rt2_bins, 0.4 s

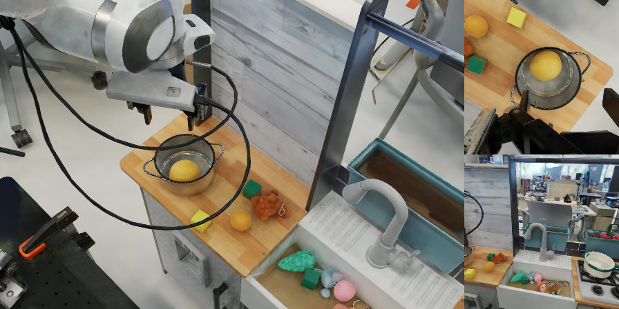R 585 153 368, -4 -3 -100, -58 82 -1, 78. Camera 255 -349 1078, 41 42 -81, 71 -70 0

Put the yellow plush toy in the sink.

0 136 134 99 127 133 140 29
